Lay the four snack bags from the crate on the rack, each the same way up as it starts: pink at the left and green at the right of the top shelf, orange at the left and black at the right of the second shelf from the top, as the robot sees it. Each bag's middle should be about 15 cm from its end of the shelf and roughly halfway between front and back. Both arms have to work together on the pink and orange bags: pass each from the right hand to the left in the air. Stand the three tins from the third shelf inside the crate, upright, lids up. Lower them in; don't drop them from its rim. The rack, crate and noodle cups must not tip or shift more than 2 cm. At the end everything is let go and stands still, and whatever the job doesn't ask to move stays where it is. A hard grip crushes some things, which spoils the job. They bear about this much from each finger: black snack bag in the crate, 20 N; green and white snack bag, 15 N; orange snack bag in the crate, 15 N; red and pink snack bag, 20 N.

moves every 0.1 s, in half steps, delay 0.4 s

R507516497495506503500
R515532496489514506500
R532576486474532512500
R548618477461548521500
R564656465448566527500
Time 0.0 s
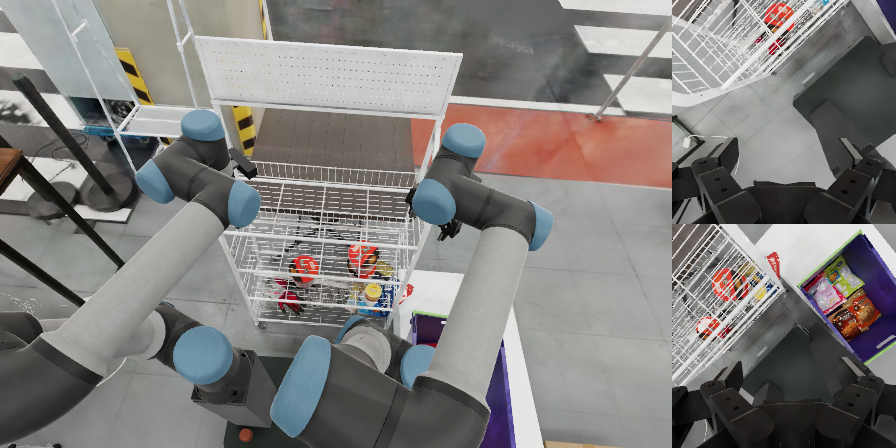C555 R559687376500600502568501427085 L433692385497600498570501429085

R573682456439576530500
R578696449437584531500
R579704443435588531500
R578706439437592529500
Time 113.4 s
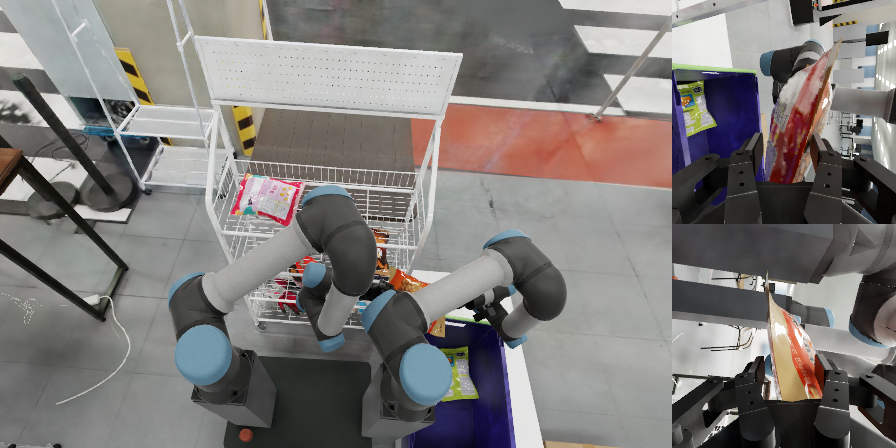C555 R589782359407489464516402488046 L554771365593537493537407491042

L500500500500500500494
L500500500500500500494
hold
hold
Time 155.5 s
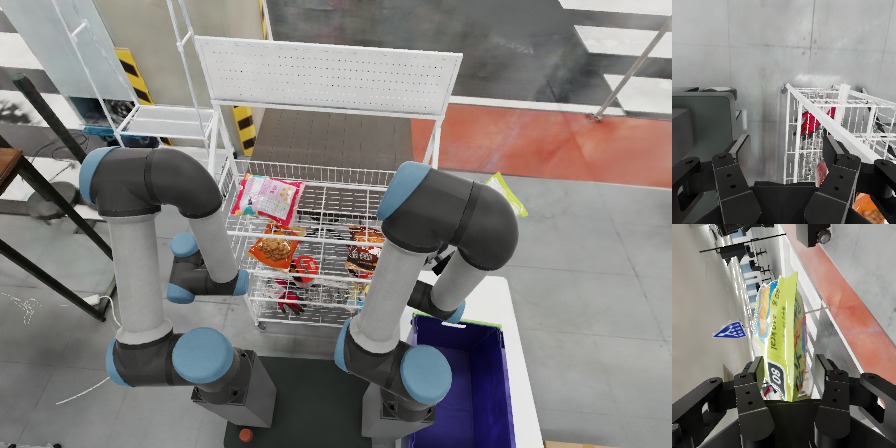C555 R592703396576512564479598506047 L396799393503599512502488599063

R278476524496438457500
R279514520489440466500
R298568515476446486500
R316612512467452501500
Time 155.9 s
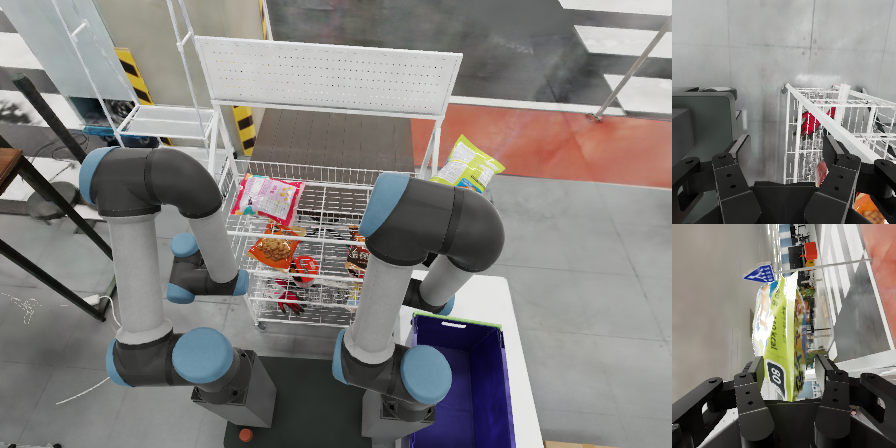C555 R569687400557491581500599511047 L396799393503599512502488599063

R346654502459462520500
R369686495453470534500
R403706486451484545500
R428718477450496551500
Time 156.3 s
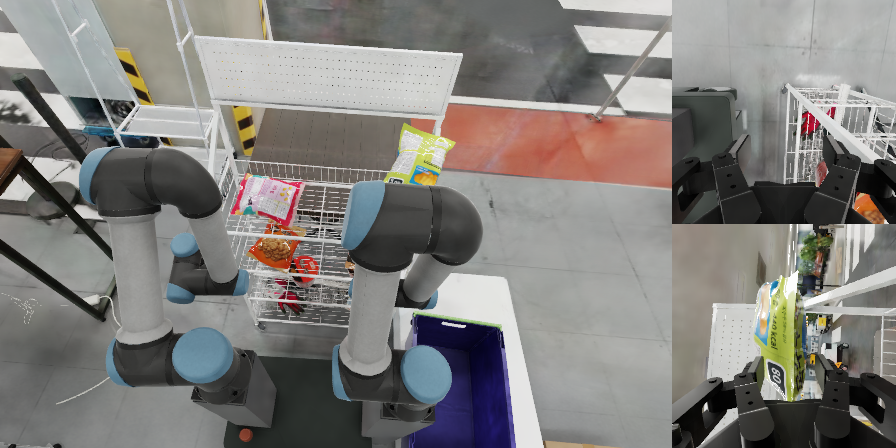C555 R543687403534488593511599509047 L396799393503599512502488599063

R466702485462510551500
R495684493475522549500
R516646518487524536500
R526616540494522525500
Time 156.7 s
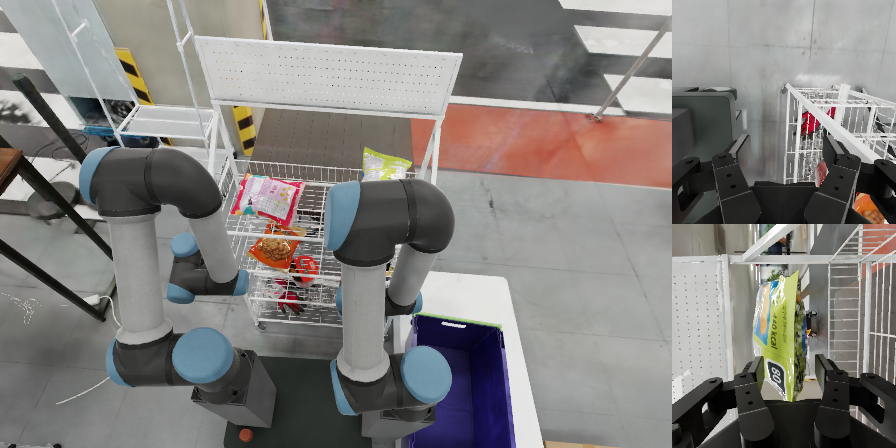C555 R528704403521505598502600495047 L396799393503599512502488599063

R527588552498514514500
R524572558499508508500
R521558552499504504500
R516548543
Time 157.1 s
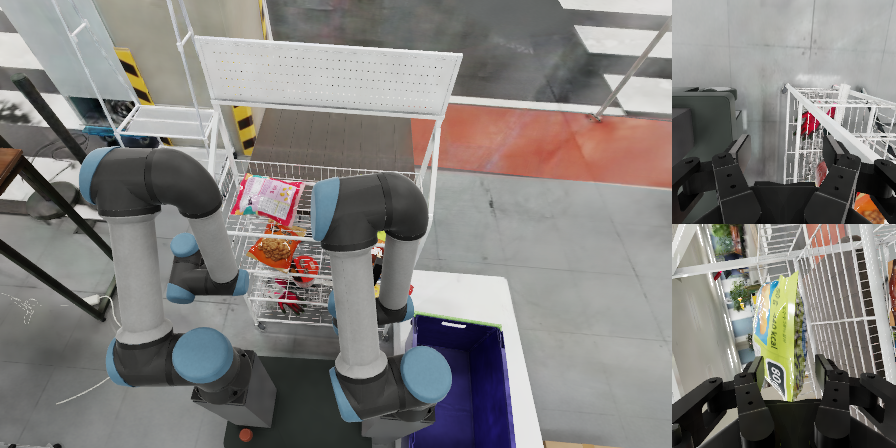C555 R524729402523524594479596480047 L396799393503599512502488599063

R512534528
R508524517
R505516511
R503510507
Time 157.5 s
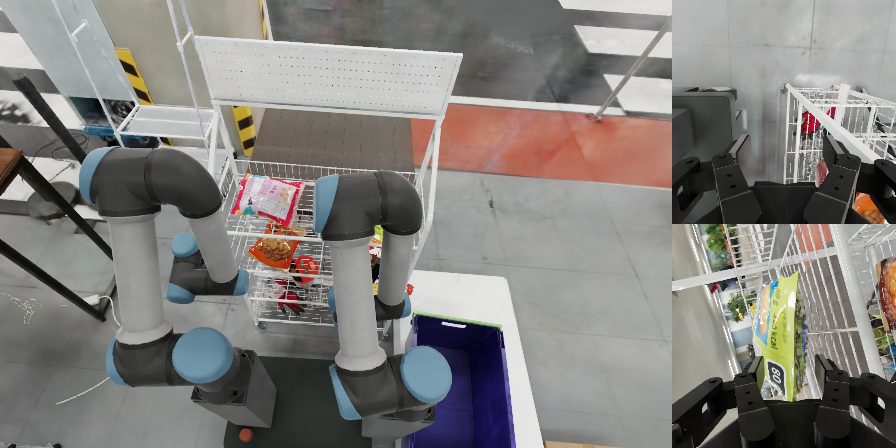C555 R527738409526526593474595481047 L396799393503599512502488599063

R501506504
R502506502
R502504502
hold
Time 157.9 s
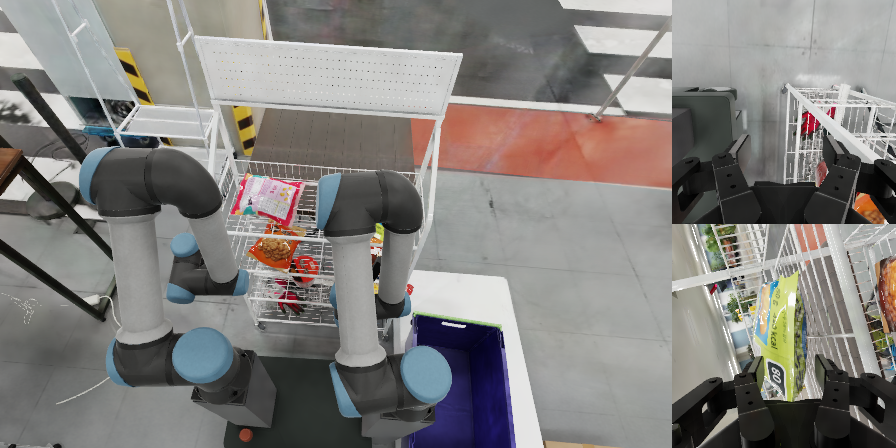C555 R528740411526526593473594481047 L396799393503599512502488599063

hold
hold
hold
hold
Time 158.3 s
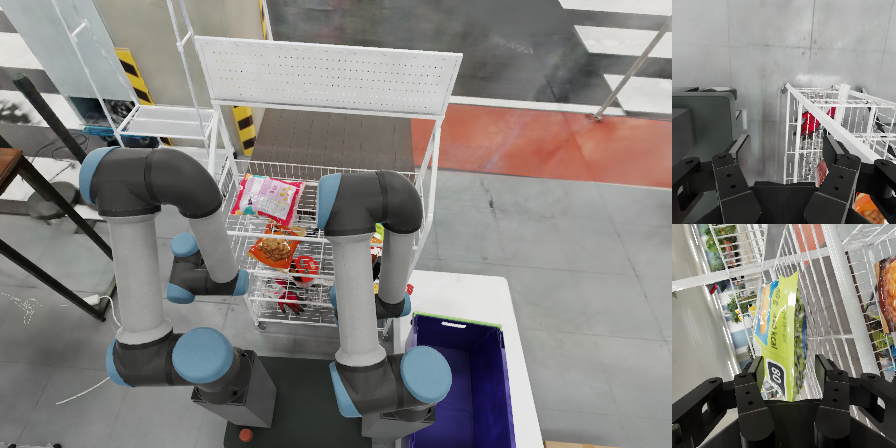C555 R528741411526526593473594481047 L396799393503599512502488599063

R500500500500500500512
R500500500500500500512
R500500500500500500512
R500500500500500500512
R500500500500500500506
hold
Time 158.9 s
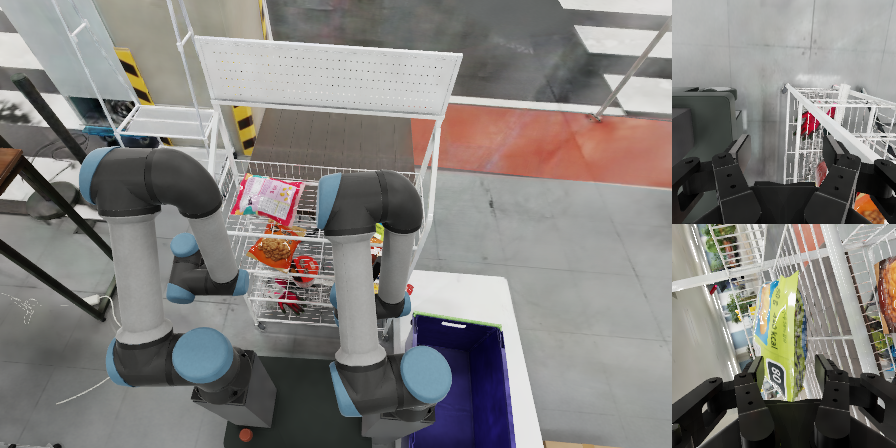C555 R528741412526526593473594481047 L396799393503599512502488599063

hold
hold
hold
hold
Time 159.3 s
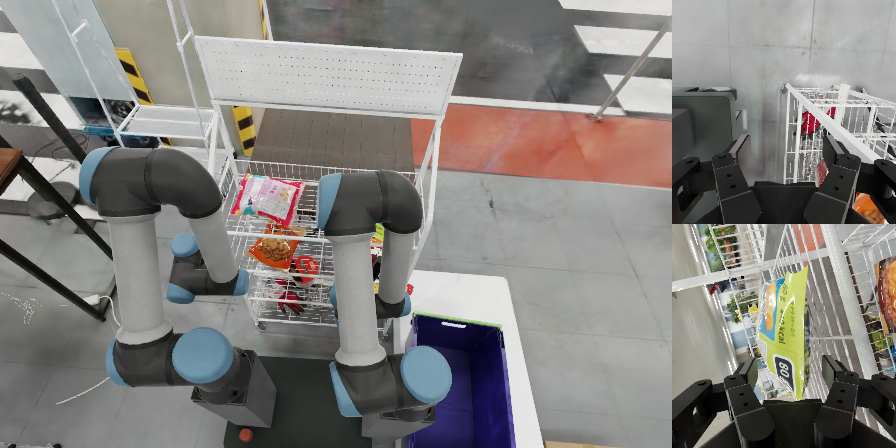C555 R528741412526526593473594481059 L396799393503599512502488599063

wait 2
R500500500500500500512
R500500500500500500512
R496504487496506501512
R494508475493510503512
R485508447485518504506
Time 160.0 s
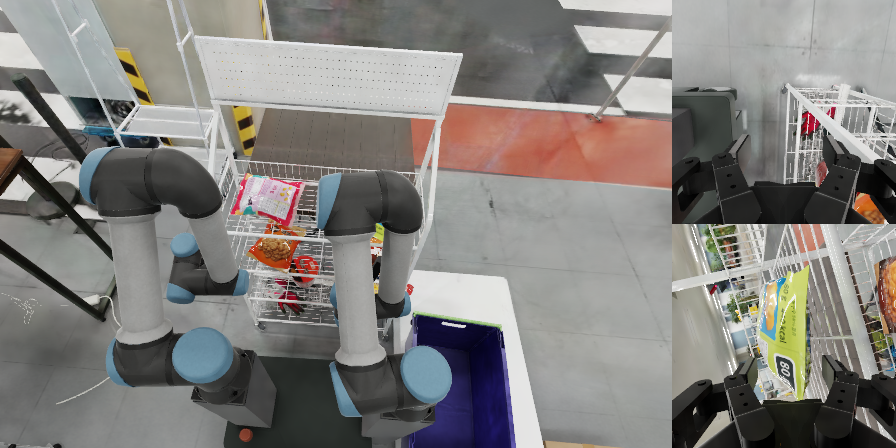C555 R528741412526526593473594481059 L396799393503599512502488599063

R479508420479524507500
R466522414469512502506
R456534415460498496506
R440574414448474480506
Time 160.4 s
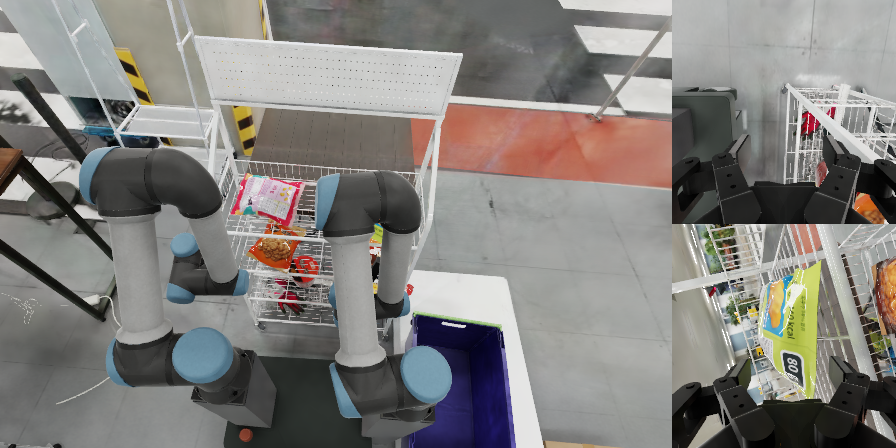C555 R528742411528528592472594480071 L396799393503599512502488599063

R430608413438454467506
R430644413431440450500
R434670414429432435500
R446692425432430423508
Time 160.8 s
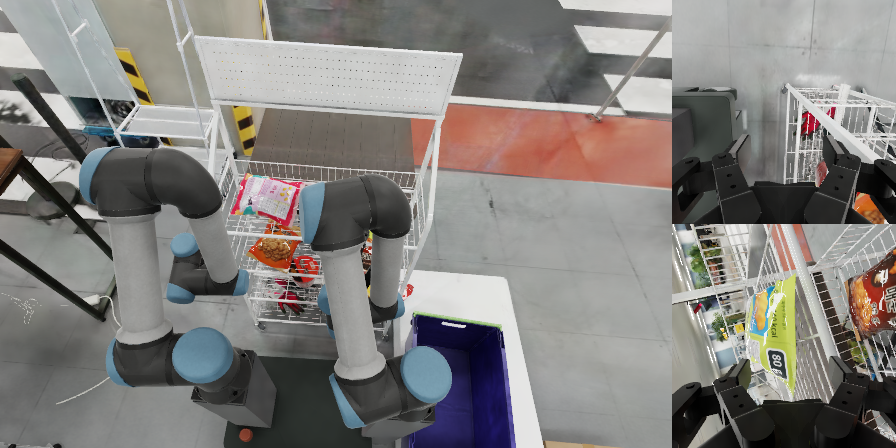C555 R524745402532538586470591471072 L396799393503599512502488599063

R456704439435428416508
R468714455442426411508
R476722470447426407508
R484726482455426405500
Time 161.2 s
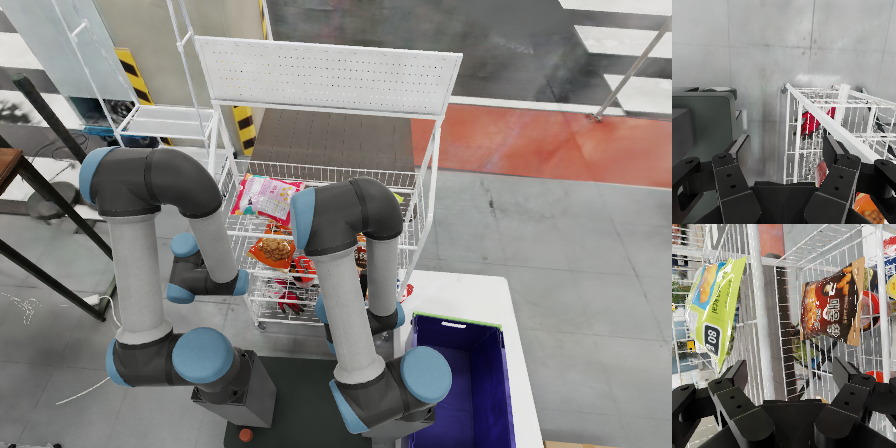C555 R516760392523556580496582443077 L396799393503599512502488599063

R490728488459424403500
R495730495467426404500
R500730498471426405500
R506728501479430406500
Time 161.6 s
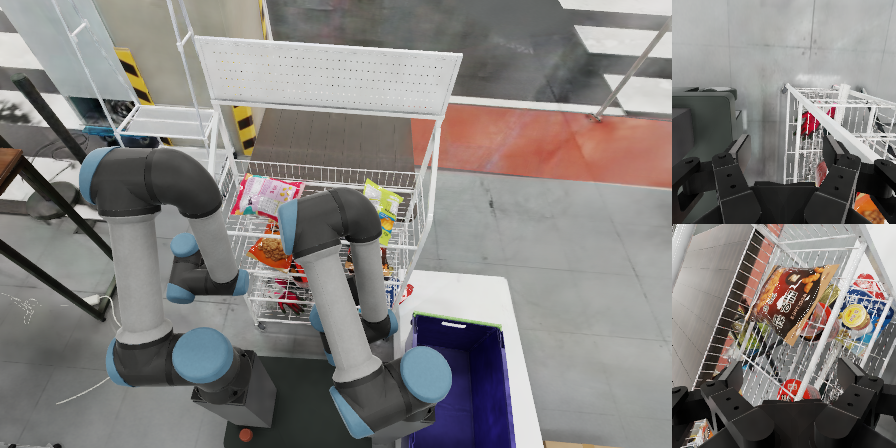C555 R512785387523566571542559431085 L396799393503599512502488599063

R512728504485432409500
R523726507492440414500
R533724511499446421500
R556708520509462439500
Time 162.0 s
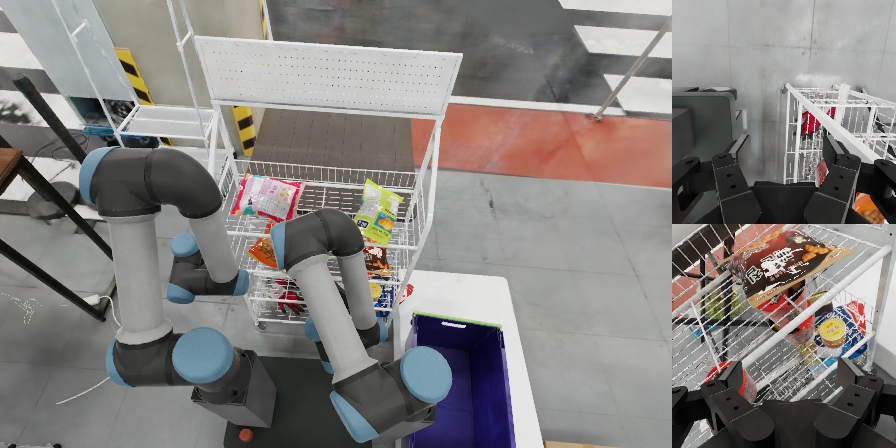C555 R511809386527567569575530441085 L396799393503599512502488599063

R576692531517474456500
R610660546523494483500
R639634561528508504500
R647602560523518522500
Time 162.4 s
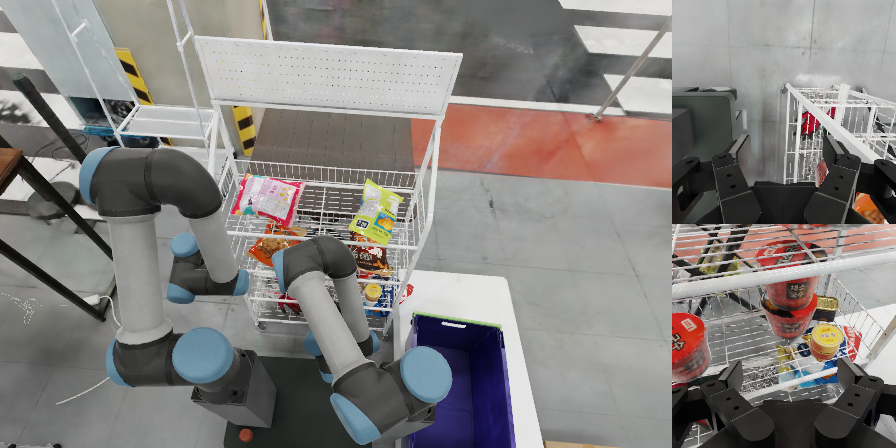C555 R513840388532559574594492467085 L396799393503599512502488599063

R647580558518520531500
R619558544510518530500
R592542532504514525500
R560526519501508518500
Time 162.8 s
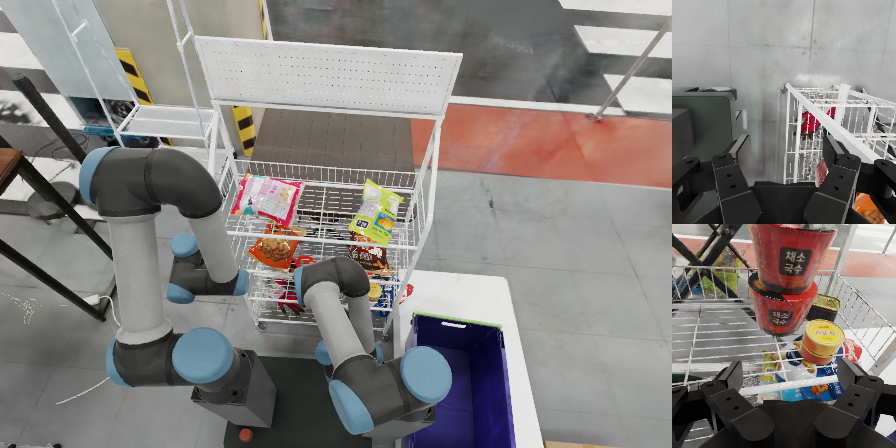C555 R524860394533549581594484471085 L396799393503599512502488599063

R535516509501506510500
R520508503499502506500
R510504501
R504502499
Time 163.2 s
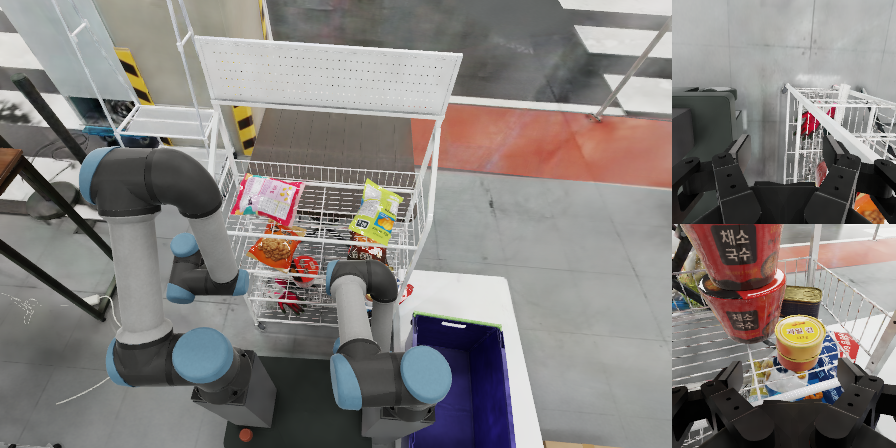C555 R539868400534549581593497463085 L396799393503599512502488599063

hold
hold
hold
hold
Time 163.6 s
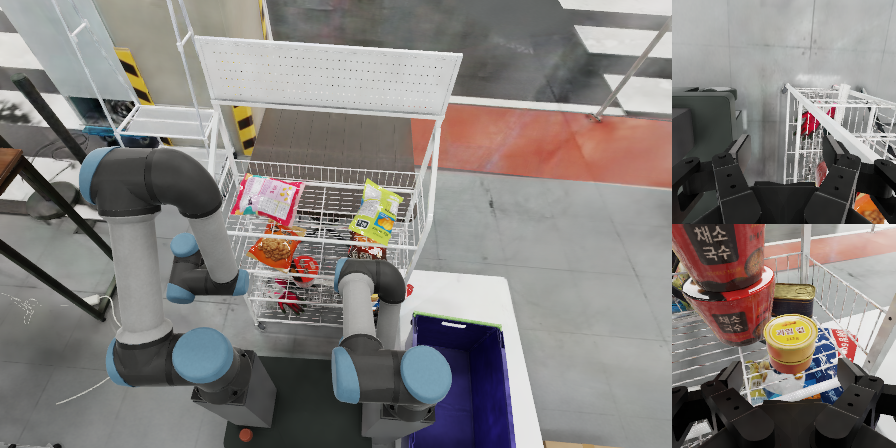C555 R543870401533550580592500462085 L396799393503599512502488599063

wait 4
R506508513
R512516526
R523530550
R532542571
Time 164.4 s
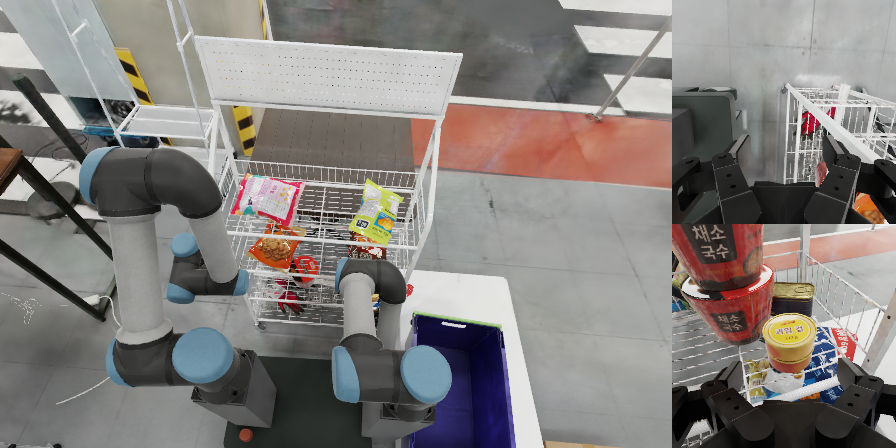C555 R543870401533550580592500462085 L396799393503599512502488599063

R537546582
R538544586
R537538582
R533532578
R529524567
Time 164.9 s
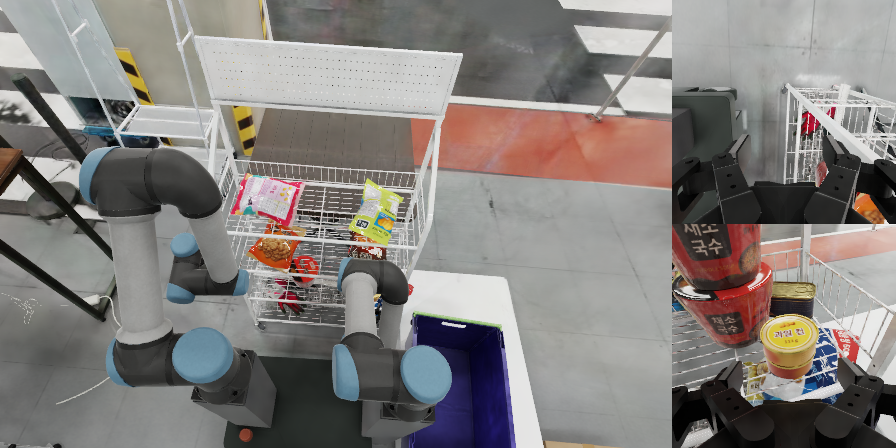C555 R544872404533550580593500462085 L396799393503599512502488599063

R526520558
R517510539500500500475
R511504524500500500475
R506500513500500500475
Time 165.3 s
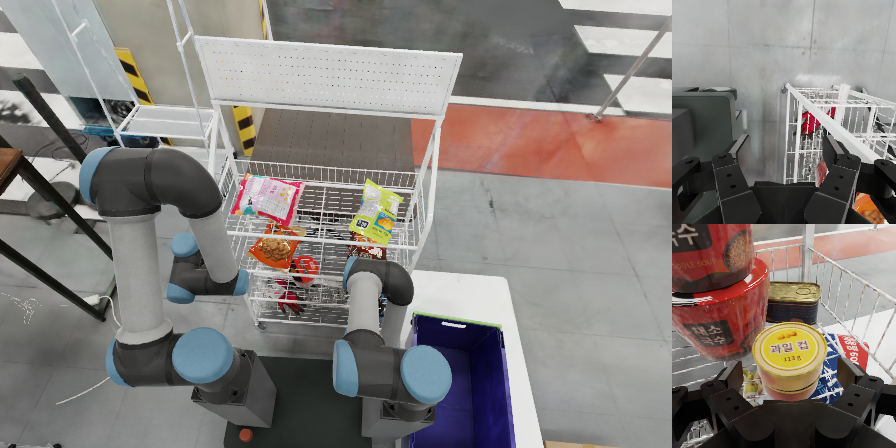C555 R549877415533550580593500462085 L396799393503599512502488599063

R503496508
R503496508500500500483
R503496508500500500488
R503496508500500500488
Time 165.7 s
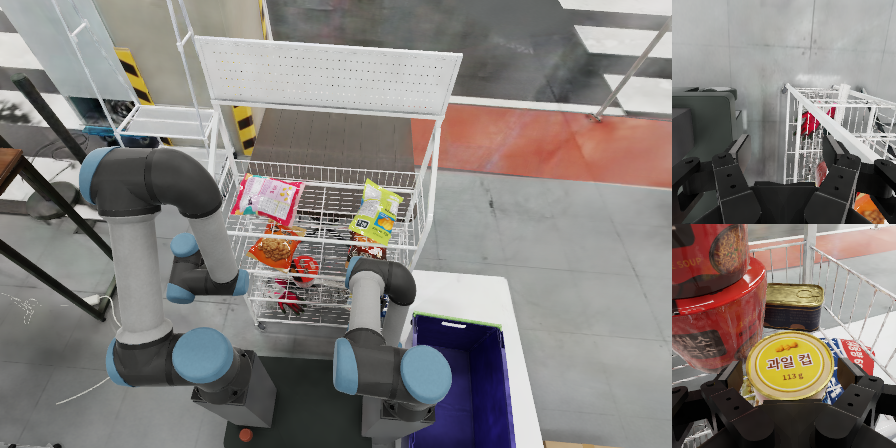C555 R551879419533550580593500462081 L396799393503599512502488599063

R503496507502500500488
R503498507
R501498506
R501498504
hold
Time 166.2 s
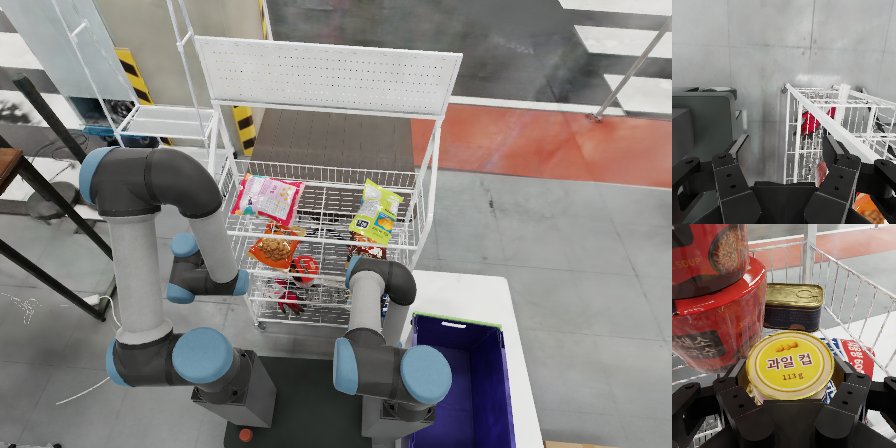C555 R551879420533550580593500462071 L396799393503599512502488599063

hold
hold
hold
hold
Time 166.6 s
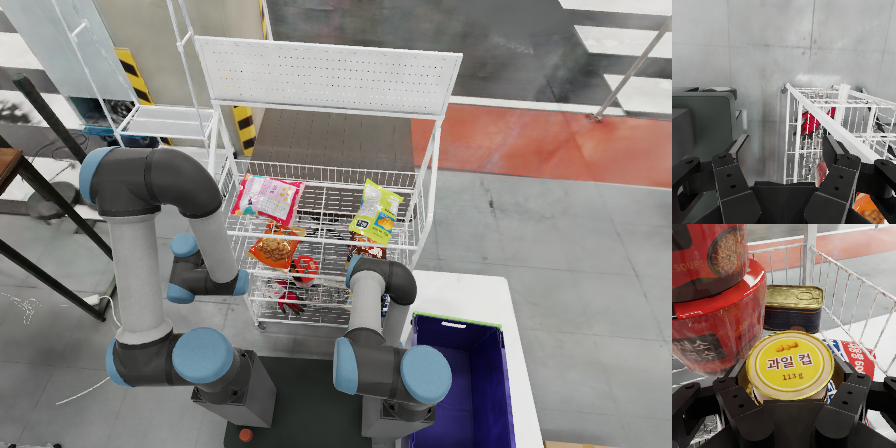C555 R552879420533550580593500462071 L396799393503599512502488599063

hold
R494490487
R491478478
R475468450
R462458426498502500490
R430458395494502497490
R403458373493502493490
R374460363490502488490
R355460358486502486490
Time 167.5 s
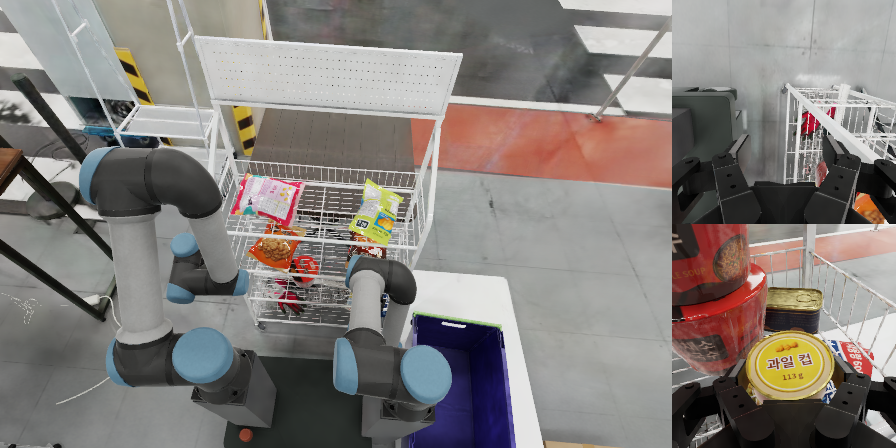C555 R551877418533550580593500462071 L396799393503599512502488599063

R361450373484508486490
R373440389480514485490
R411418414481526493490
R447400436482538497490
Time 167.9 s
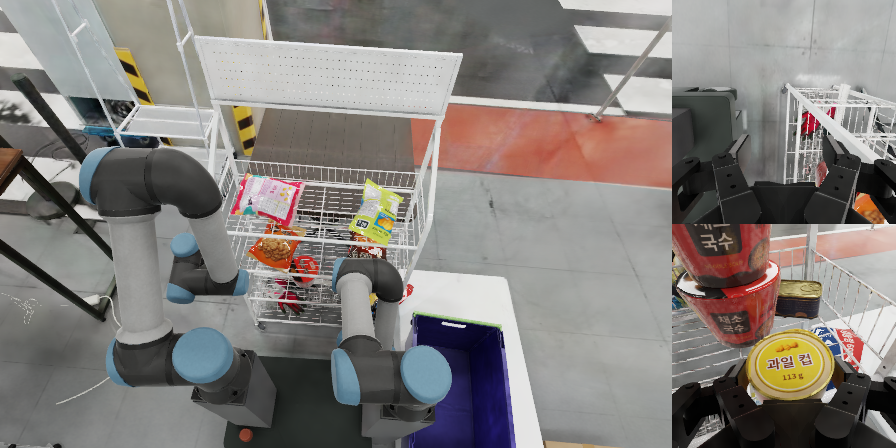C555 R540872404535551578592497461071 L396799393503599512502488599063

R505376454485556506490
R551358467488570510490
R599348470490580513490
R632344471492584513490
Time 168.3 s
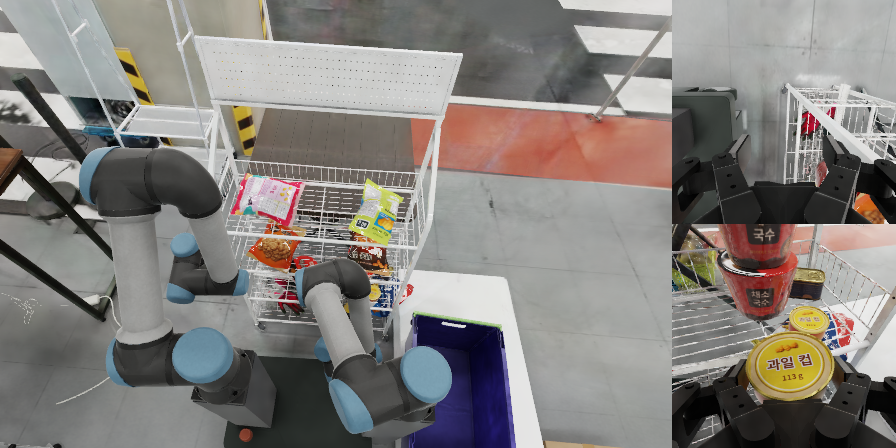C555 R525866391541556572589490456071 L396799393503599512502488599063

R656348466493586509490
R671352460493584507490
R683360454493582505490
R689366451495582503490
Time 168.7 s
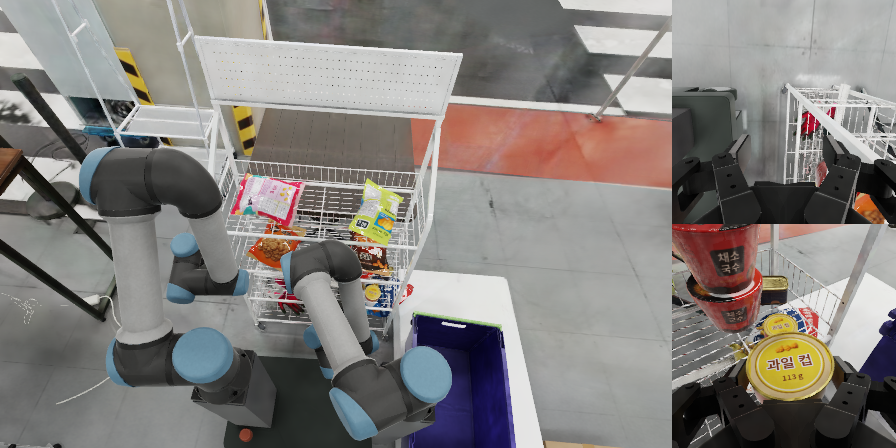C555 R529851387556561556575490435071 L396799393503599512502488599063

R694376443496580501490
R697384438498580500490
R700400428498578500490
R702412420498578500490
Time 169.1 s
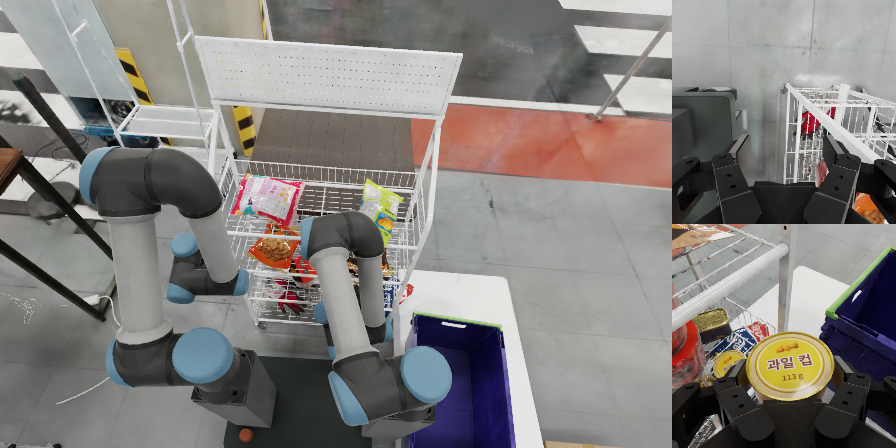C555 R548833383569565532549491413071 L396799393503599512502488599063

R703430410500578498490
R706444405500578498490
R703466394502578498490
R701484386502578498490
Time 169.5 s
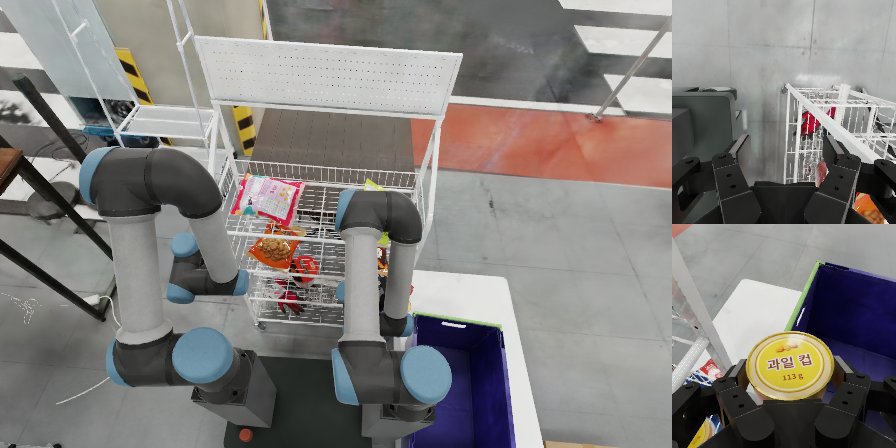C555 R572819377575566507518490402071 L396799393503599512502488599063

R692510374502576498490
R685530367500576498490
R670556357500572498490
R655578351498570498490
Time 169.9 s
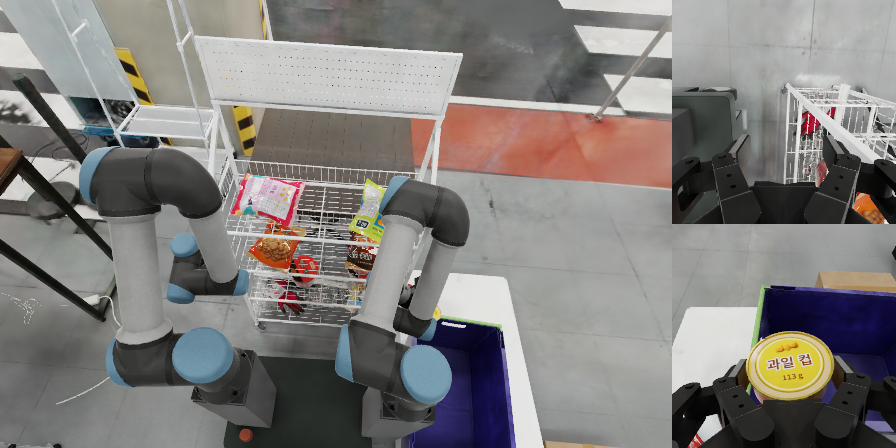C555 R593813368574565486490490401071 L396799393503599512502488599063

R634598342498566500490
R617614335496564501490
R593628332495560503490
R573638329495558503490
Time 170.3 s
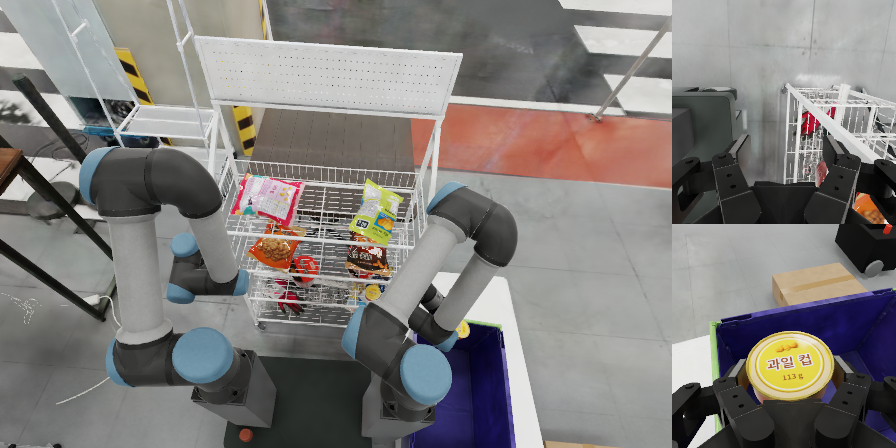C555 R619815352565565462456492411071 L396799393503599512502488599063

R550646325495558505490
R533652325497556506490
R513656326497556506490
R501660328497556506490
